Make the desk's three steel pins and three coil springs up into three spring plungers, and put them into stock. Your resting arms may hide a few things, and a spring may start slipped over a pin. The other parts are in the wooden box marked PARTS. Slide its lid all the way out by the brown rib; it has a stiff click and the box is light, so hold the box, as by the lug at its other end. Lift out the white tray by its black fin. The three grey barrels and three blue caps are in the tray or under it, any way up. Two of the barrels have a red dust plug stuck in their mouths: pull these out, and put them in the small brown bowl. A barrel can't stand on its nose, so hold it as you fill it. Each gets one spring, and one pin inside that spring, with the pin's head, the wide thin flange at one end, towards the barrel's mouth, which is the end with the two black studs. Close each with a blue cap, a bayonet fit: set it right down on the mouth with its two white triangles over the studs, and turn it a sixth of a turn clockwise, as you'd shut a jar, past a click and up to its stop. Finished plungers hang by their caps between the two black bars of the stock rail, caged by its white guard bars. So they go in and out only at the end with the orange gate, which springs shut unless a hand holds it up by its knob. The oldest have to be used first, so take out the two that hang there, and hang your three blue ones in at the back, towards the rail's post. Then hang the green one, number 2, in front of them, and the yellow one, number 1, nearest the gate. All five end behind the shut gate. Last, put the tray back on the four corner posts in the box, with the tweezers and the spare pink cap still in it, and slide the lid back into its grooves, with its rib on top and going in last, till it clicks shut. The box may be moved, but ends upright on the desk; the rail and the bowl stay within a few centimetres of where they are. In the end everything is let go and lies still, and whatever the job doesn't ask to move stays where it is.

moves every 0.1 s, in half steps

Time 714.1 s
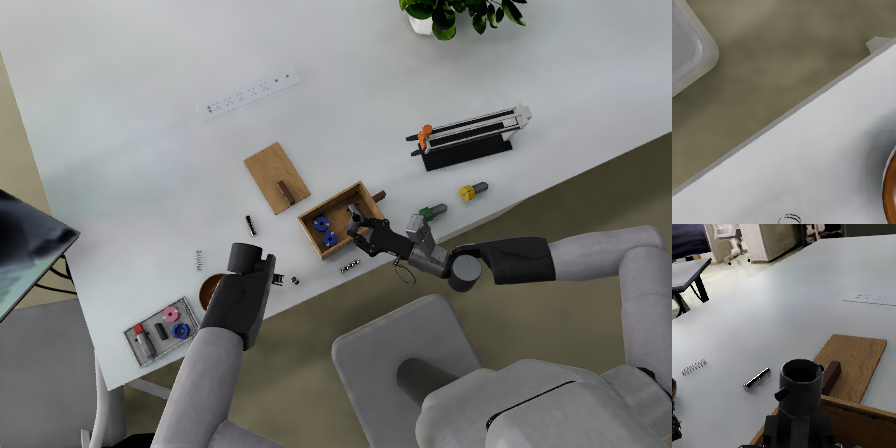C577 R508740304411518541545523586025e643702283 L459770278502600503401501517014e452658213

L542420530527506488490
L554432537533508484490
L555440533533510484490
L557440534533510484490
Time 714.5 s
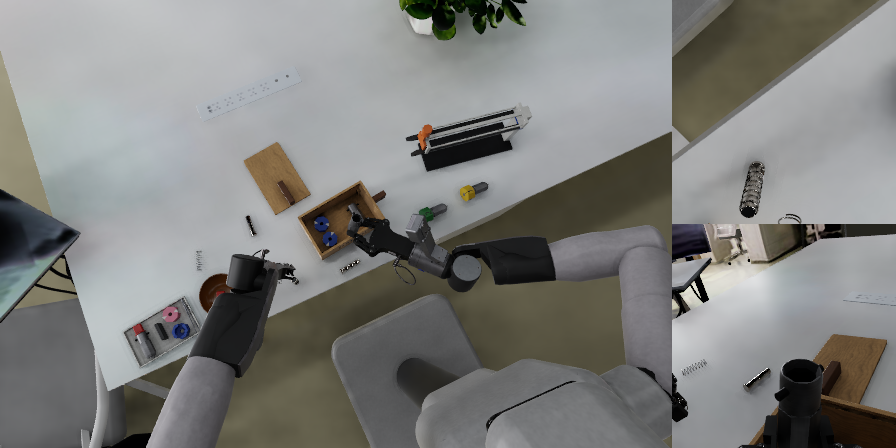C577 R508740304411518541545523586025e643702283 L469756285513596525403507523014e448654202

L557438534533508484490
L556438532534508487490
L556438532534508487490
L556440532534508487490
